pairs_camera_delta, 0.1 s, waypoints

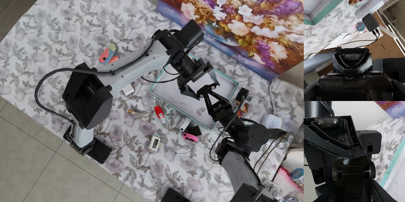R 185 -28 601, -57 -80 17, 41 -10 91, 35. L 179 -38 599, 70 64 32, 71 -58 -39, 76. Camera 769, -1 -19 -98

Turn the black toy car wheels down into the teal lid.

R: rotation rx=-0.1 ry=+0.3 rz=+0.5 grip=+23 | L: position x=+0 y=+0 z=+0 rotation rx=-0.1 ry=+0.1 rz=+0.1 grip=-41
